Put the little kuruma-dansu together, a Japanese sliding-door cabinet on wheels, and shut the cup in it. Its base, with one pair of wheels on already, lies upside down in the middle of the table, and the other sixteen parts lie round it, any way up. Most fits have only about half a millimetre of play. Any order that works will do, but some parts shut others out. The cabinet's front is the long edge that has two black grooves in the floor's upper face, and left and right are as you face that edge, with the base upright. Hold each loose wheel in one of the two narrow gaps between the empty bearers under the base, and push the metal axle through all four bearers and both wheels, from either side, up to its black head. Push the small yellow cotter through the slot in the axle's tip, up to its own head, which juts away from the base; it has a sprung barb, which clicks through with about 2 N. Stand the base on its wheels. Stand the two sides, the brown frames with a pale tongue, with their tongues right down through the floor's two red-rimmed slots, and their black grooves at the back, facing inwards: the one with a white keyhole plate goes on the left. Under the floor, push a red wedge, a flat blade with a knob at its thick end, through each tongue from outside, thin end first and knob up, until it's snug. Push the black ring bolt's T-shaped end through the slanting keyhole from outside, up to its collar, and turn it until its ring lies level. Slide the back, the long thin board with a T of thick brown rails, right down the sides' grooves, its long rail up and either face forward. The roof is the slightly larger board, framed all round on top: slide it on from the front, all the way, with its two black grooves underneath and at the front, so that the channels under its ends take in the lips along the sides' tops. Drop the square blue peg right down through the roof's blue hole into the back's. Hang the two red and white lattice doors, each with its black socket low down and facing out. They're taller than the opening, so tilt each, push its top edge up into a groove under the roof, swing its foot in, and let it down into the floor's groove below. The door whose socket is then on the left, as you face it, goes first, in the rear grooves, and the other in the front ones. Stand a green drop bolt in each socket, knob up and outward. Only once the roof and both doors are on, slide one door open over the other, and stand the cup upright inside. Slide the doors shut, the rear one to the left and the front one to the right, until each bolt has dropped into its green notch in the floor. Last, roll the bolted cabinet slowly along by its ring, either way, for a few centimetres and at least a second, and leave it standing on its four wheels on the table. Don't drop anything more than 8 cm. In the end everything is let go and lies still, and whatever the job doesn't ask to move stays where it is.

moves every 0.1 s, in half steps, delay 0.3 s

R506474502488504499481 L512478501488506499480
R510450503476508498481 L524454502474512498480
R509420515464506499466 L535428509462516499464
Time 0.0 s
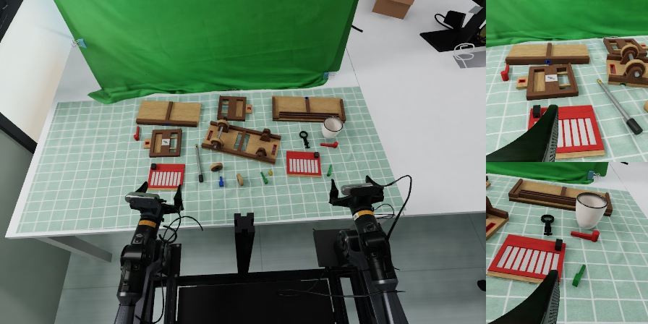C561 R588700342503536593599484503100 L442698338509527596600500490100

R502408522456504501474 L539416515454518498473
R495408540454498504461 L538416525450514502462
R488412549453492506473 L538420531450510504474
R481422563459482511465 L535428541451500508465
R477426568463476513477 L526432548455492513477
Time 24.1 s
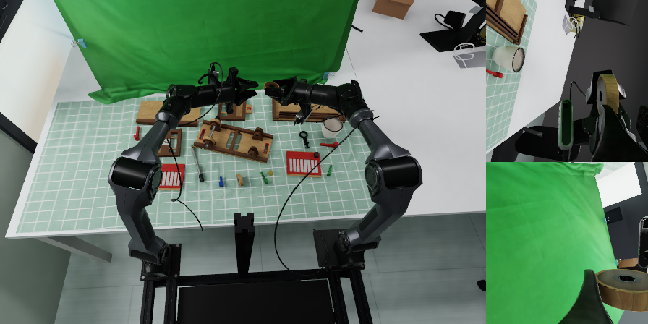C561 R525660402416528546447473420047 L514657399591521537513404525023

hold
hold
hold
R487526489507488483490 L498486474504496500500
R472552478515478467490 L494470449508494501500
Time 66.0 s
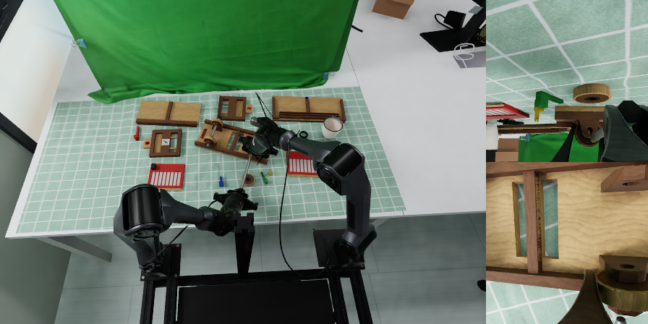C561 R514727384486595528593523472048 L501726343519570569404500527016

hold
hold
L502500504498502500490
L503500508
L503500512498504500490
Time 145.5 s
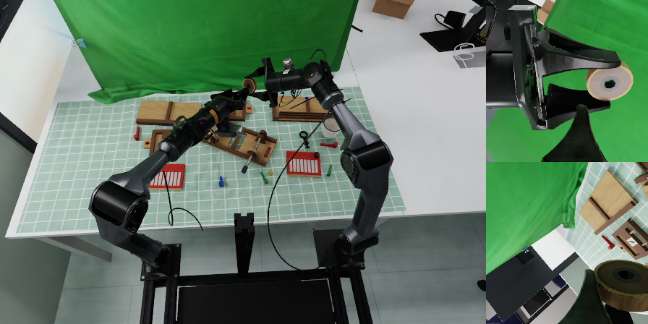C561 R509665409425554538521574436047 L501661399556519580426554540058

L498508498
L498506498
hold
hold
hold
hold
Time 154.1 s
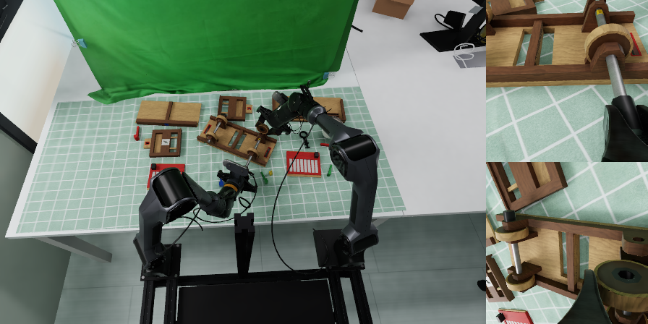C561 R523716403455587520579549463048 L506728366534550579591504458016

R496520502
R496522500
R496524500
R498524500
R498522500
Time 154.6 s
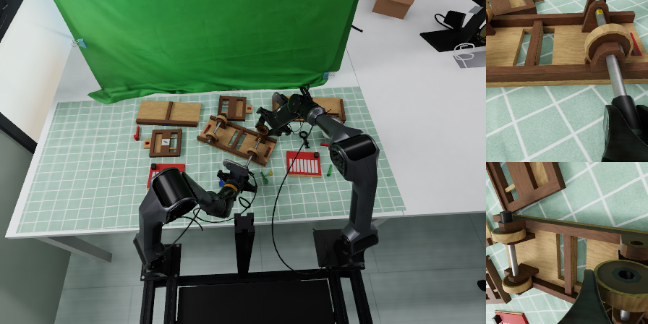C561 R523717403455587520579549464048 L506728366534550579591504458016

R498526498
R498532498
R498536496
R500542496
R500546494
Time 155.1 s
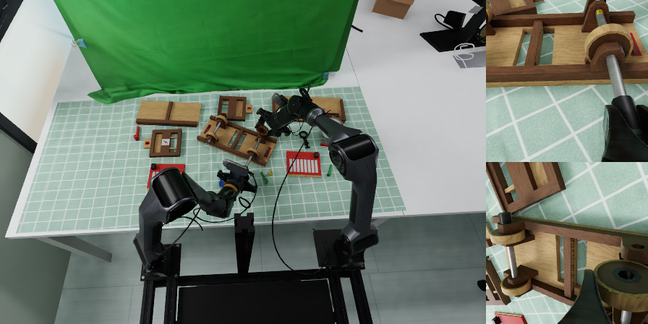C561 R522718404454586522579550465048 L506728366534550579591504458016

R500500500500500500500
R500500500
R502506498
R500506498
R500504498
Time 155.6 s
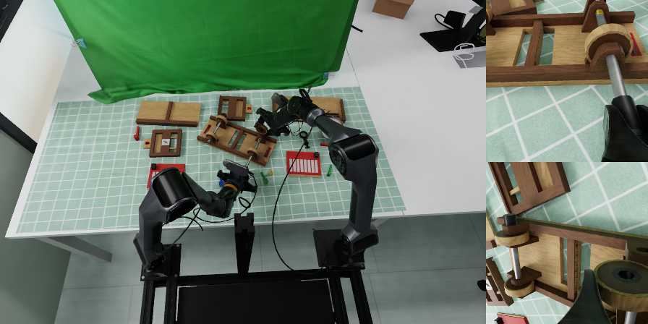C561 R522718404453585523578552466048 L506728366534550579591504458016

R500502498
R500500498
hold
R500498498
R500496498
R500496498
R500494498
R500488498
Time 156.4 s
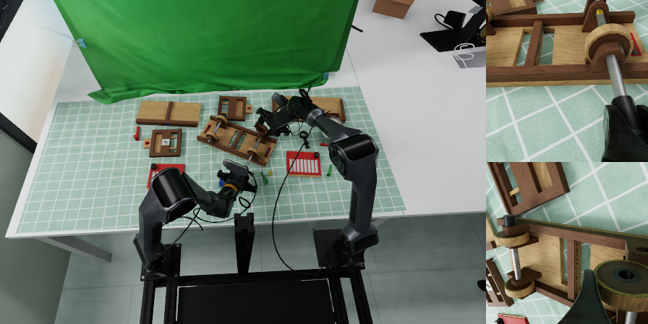C561 R522718404454586523578552465048 L506728366534550579591504458016

R498480498
R498482500
R498484500
R498488500
R498492500
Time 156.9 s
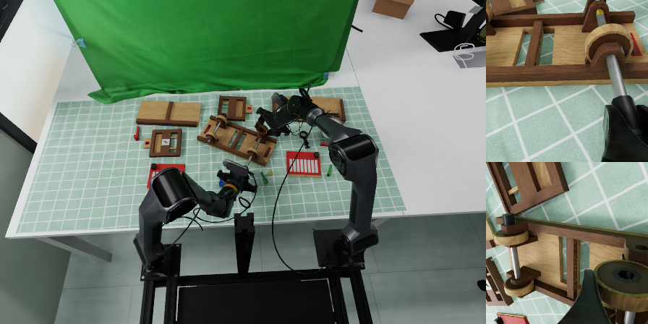C561 R522717404454586522578551465048 L506728366534550579591504458016

R498492500
R498492500
R498492500
R500494500
hold
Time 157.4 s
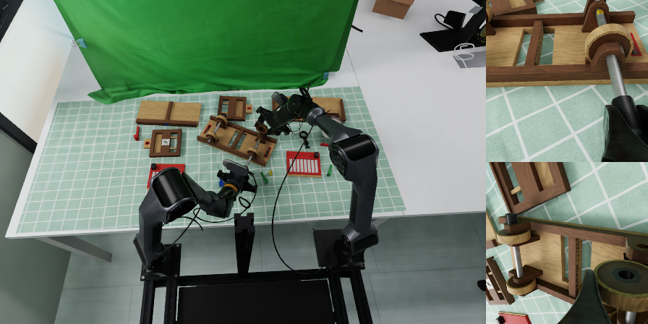C561 R522716404454586522578551465048 L506728366534550579591504458016

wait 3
R502502498
R504504496498500498500
R506506494496500498500
R507508492494500498500
R504506494
R504506498
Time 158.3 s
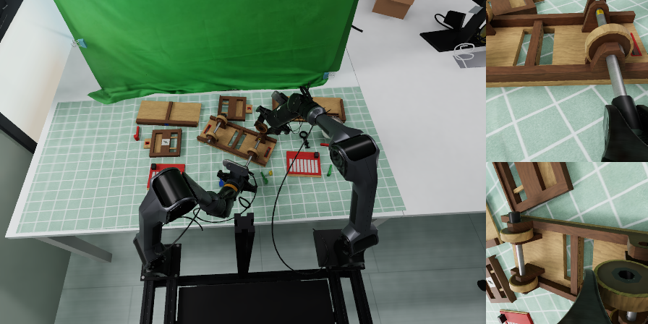C561 R522715404454586522579551465048 L506728366534550579591504458016

R504504500
R504504500
R504504500
R502504500
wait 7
R500506500
R502510500498500498500
R502514500
R500516500
R500516500
R500514500
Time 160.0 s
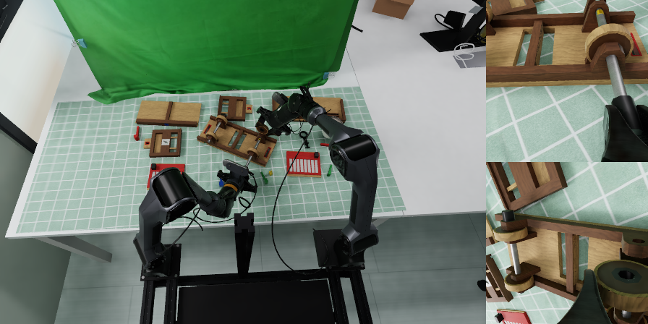C561 R523717403455587520579549464048 L506728366534550579591504458016

R500516502
R500518502
R500518502
R498518502
R498518504
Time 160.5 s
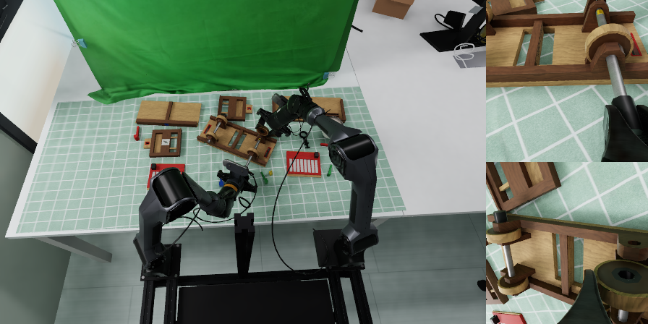C561 R523719403456588519580548463048 L506728366534550579591504458016

R496520504
R496520504
R496522504
R498522504
R498522502
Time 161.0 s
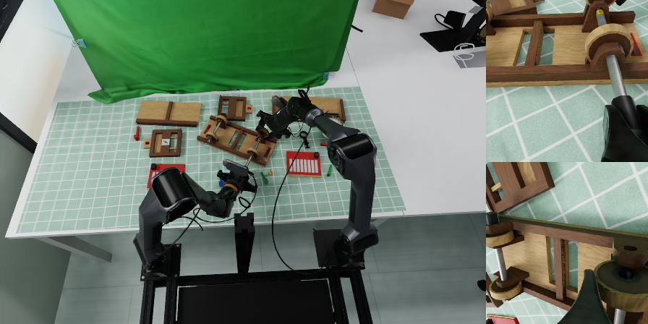C561 R523721403456588519580547464048 L506728366534550579591504458016

R498522504
R496520504
R496514502
R498510502
R498506502
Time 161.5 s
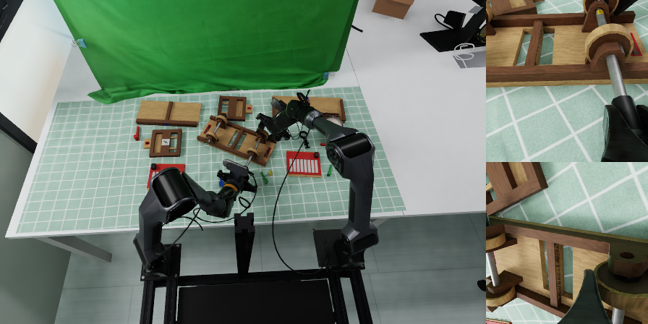C561 R523725403456588519580548464048 L506728366534550579591504458016

R496504502
R498504502
R498504502
R498504502
hold
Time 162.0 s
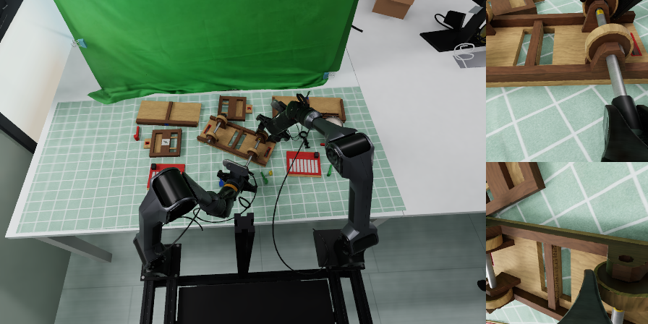C561 R523726403456588519580548464048 L506728366534550579591504458016

hold
hold
hold
hold
R498498502
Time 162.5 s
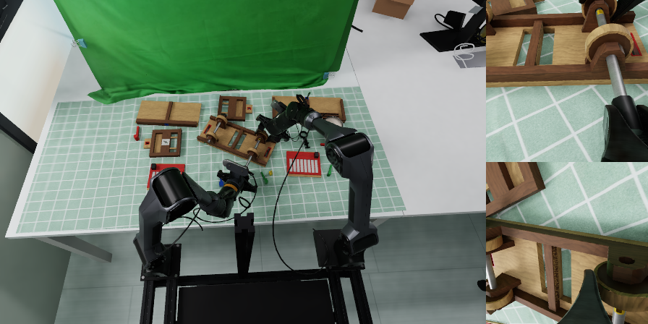C561 R523727403456588519580548464048 L506728366534550579591504458016

R498498502500500504500
hold
hold
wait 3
L502500502
L502500506
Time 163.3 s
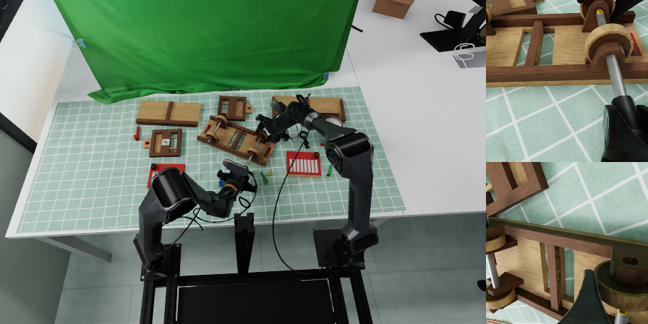C561 R522727403454587519579550464048 L506728366534550579591504458016

L503500508
L505500510
L505500510
L505500510
L505500508
L503500510
L503500510
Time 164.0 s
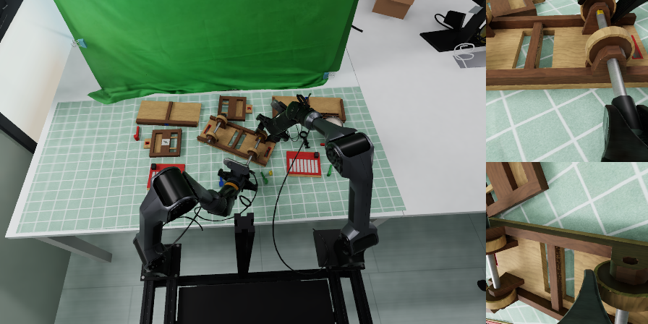C561 R522727403454587519579550464048 L506728367534550579591504458016

L505500510
L505500512
L507500517
L507500515
L507498515
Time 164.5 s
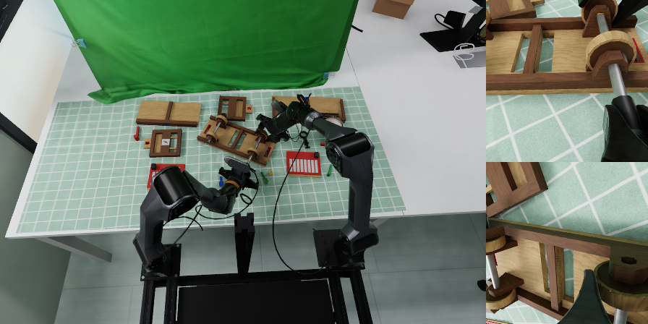C561 R523727403454587519579550464048 L507728369534550579591504459016

L507500515
L507500515
L507500515
L507498517
L505500514
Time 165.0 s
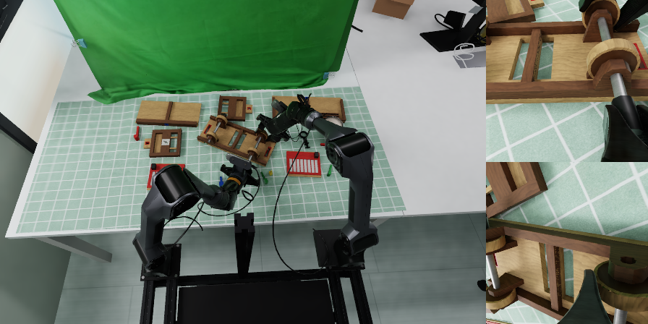C561 R523727403454587519579550463048 L509728372534550579591504459016

L507500515
L507500517
L507500515
L505500512
L505498512
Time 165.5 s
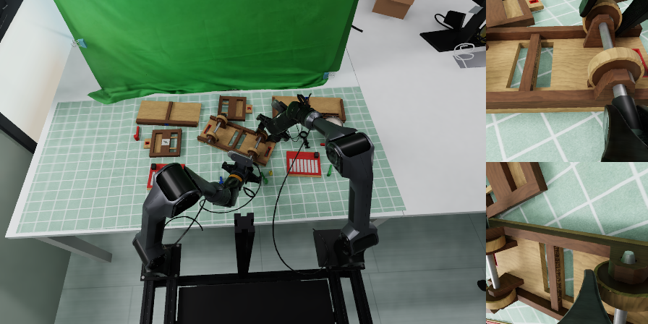C561 R523727403454587519579550463048 L510728375534550579591504458016

L505500512
L505500512
L505500512
L507500513
L507500517
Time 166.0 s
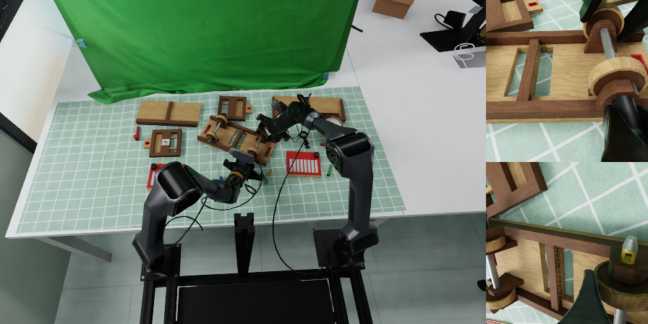C561 R523727403454587519579550463048 L511728377534550579591504458016

L507500517
R498500496 L500500500
R496500494 L500500500
R494500494
R494500494
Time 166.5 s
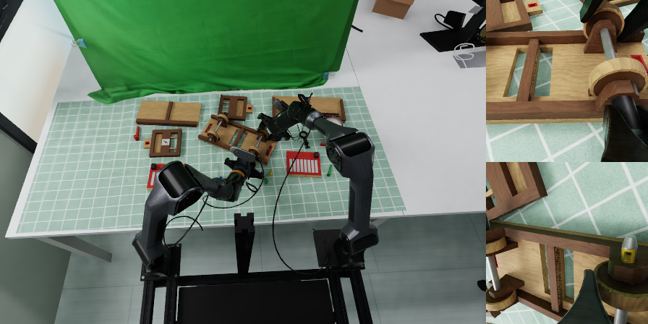C561 R524727405455587521578550463048 L512728378534551579591503458016

R498500498500500500490 L498500498
R500502500 L498498496
R500502500500500500517 L496498496500500500520
R500502500500500500517 L496498498500500500520
R500502500500500500510 L496498498500500500515
R508502507 L496498498
R509502509 L496498498
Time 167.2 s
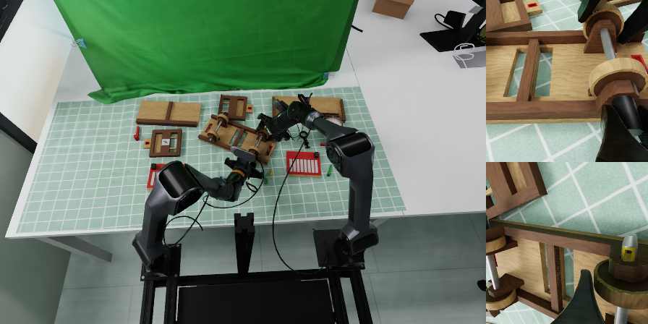C561 R523727404454587521579550464058 L512728378534551579591503458027

R511502511
R509502509
R507502509
R506502506
R502502504
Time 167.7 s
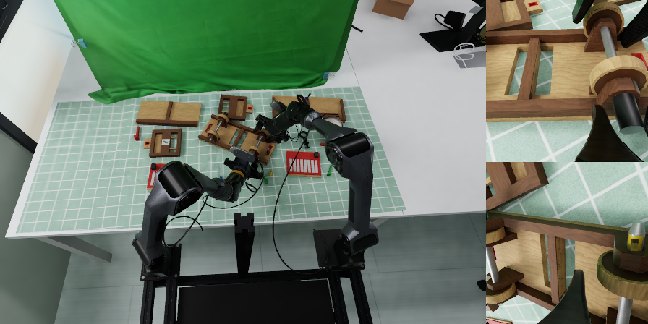C561 R522727403454587519579550464063 L512728378534551579591504458034

R502502504
hold
hold
hold
hold
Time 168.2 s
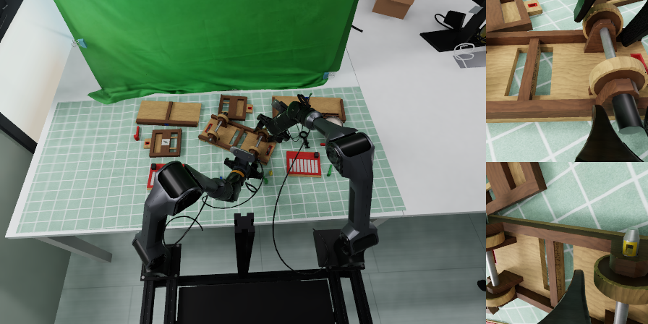C561 R523727403454587520579550464063 L512728378535551579591504458034

R514476497 L490486475
R529454494502498500500 L478472452
R551428490506496498500 L490458447500508494500
R567412489512492499500 L508452452503514488500
R584410482518488495500 L533450468503524484500
R594414479523484494500 L554452474502534480500
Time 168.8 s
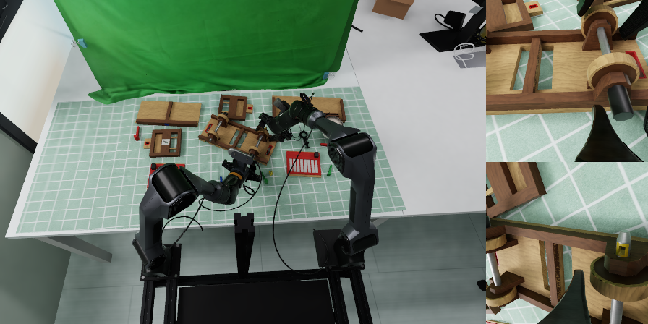C561 R526724404454586521578551463063 L510725374536550579590503457034

R598418474527482490500 L562458475499542482500
R599420470529482490500 L560464473497544484500
R595420461531482488500 L550472470495546492500
R594422453531482488500 L545476467494546496500
R593426445533482485500 L533486466494544502500
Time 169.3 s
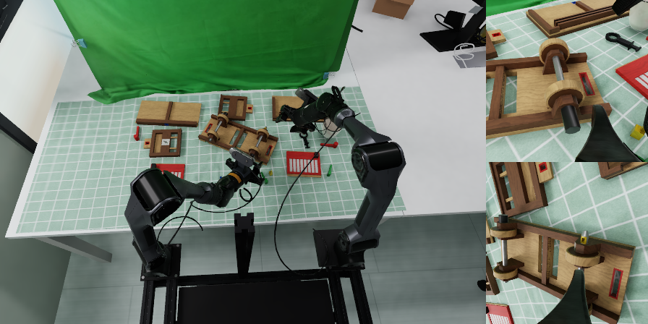C561 R545707402455584531582552477063 L517714367557543570579495439034

R589430439533482483500 L521494467494540506500
R586436428534480479500 L506504472493536513500
R582440422536480477500 L496512478494534520500
R577448414536480471500 L481524486496530528500
R571452407539480467500 L470532494498526532500
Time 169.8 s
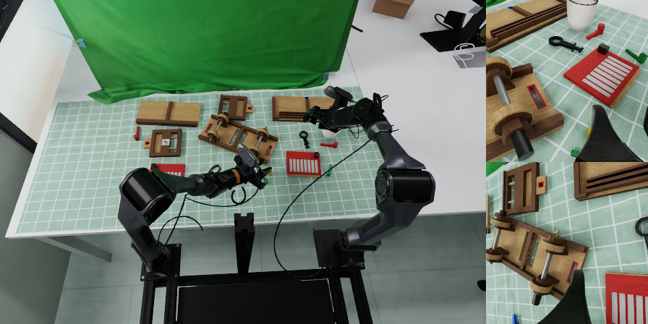C561 R568691391460579548589545499063 L525711359577545545554491416034

R562462400537480461500 L471544508499518534500
R554470396538480455500 L474552520501514534500
R537482407531482456500 L484540521502506522500
R526488420527484460500 L491528517499500514500
R510494453516488477500 L495516512500498506500
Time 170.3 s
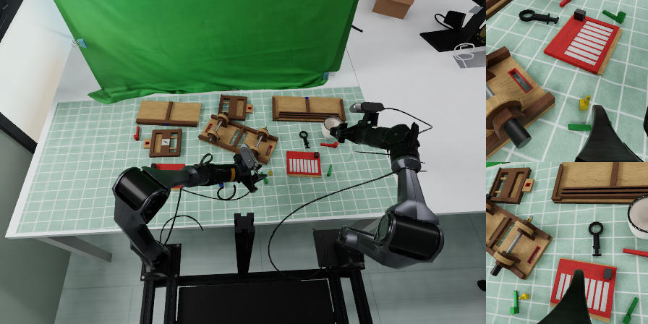C561 R585682372473571565596519519063 L520716357575560529537499407034

R498496476507492490500 L497510512
R493496491 L497508512
R490496493 L497508512
R490496495 L497506510
R490498495 L498504506
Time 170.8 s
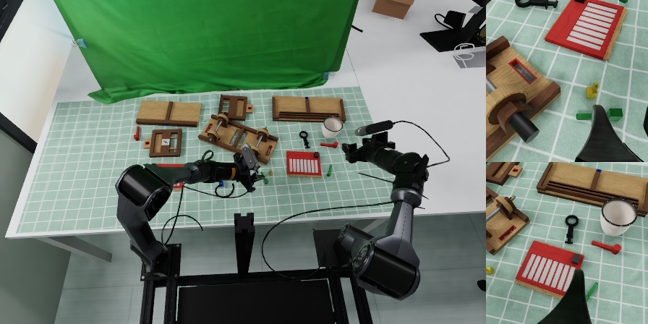C561 R589680363481567571596500527063 L519719358572563528535501406034

R492498495
R494498498
hold
hold
hold
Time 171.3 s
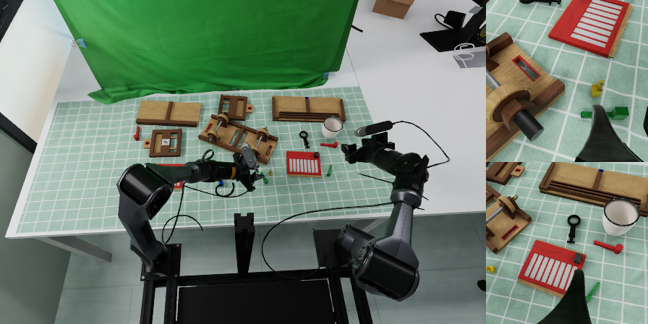C561 R588680363480567571596500528063 L519720359571564529536502407034

L513510507
L527522512
L537530517
L541532513
L530520506
L528516506500500500500
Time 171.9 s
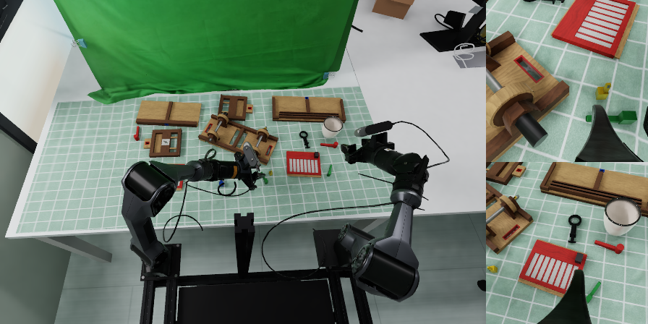C561 R588680362479567571596500528063 L521722361571564529537501407034

L526516506
L528516506
L520512502
L518510501
L516508501
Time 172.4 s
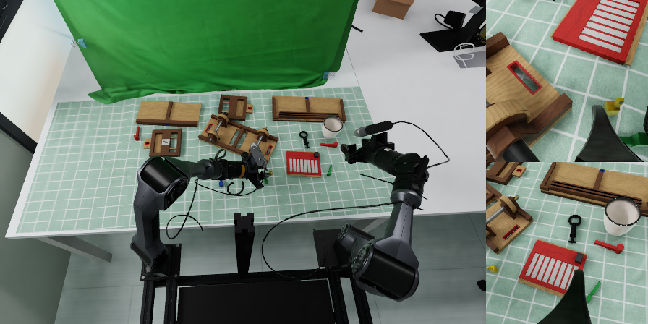C561 R588680362479567571596500528063 L527728364570565529538501407034

L518510501
L514506499
L514506497
L514504497
L514504497500500498500
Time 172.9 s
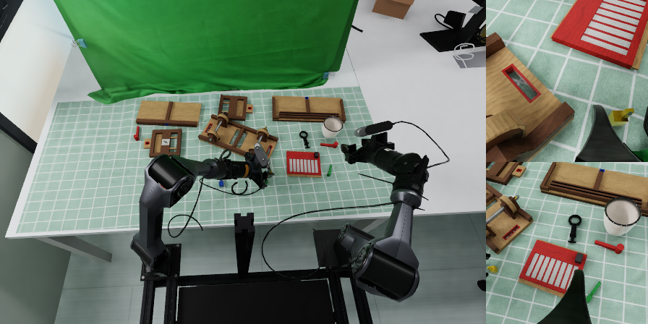C561 R588680362479567571596501528063 L530730366570565530538501407034

L512502497
L508500497
L506498496
L506498494
L506498494
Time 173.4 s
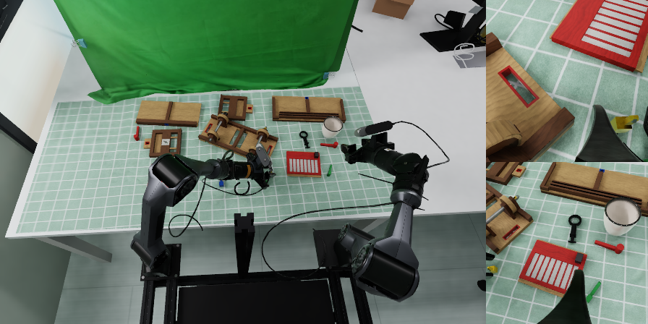C561 R588680362479567571596501528063 L531731366570565530539501408034

L506498494
L504498494
L502498496
hold
hold
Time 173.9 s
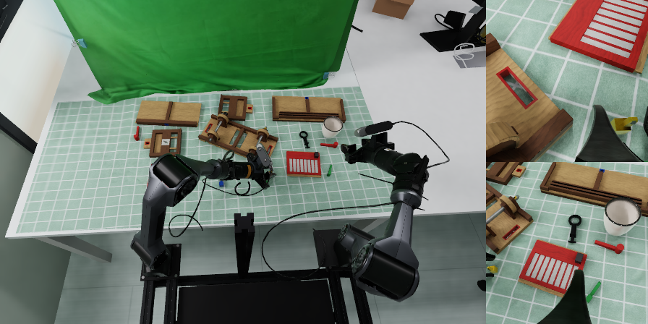C561 R588680362479567571596501528063 L531731366570565530538501408034

L502498498500500500465
L502498498500500500465
L500498500500500500480
L500498502500500500495
L498500502500500500495
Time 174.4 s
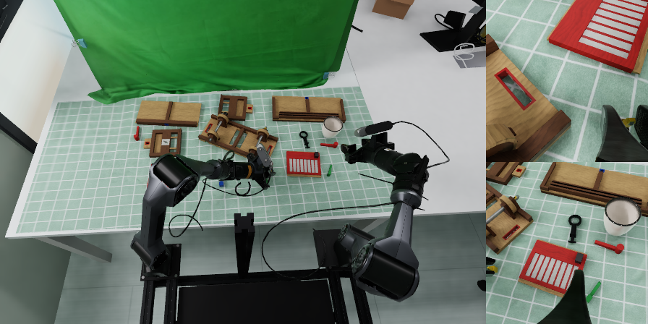C561 R588680362479567571596501528063 L532731365570565530538501407006

L498500502500500500495
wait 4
L500472498
L500444496
L504416494491492487495
L509400493484484477495
L511398491475476464495
L511400489469472454495
